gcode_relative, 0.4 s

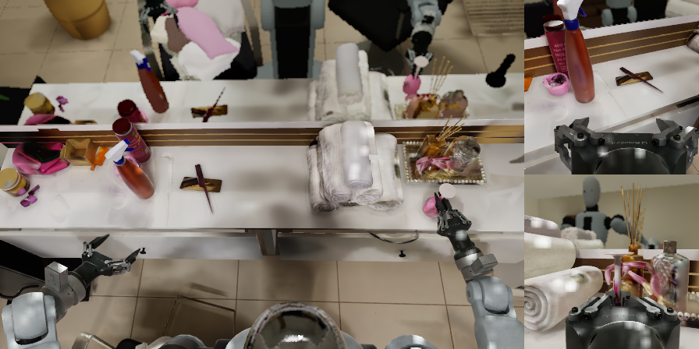R 471 -423 81, 97 26 0, 26 -97 0, 9. L 305 464 146, 75 -31 -58, -39 -92 0, 102. Camera 5 2 1155, 45 8 -89, 3 -100 -7

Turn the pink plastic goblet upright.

T1 G91 G1 X0.2 Y0.3 Z21.1 A-0.2 B-0.2 C0.0 S0.0
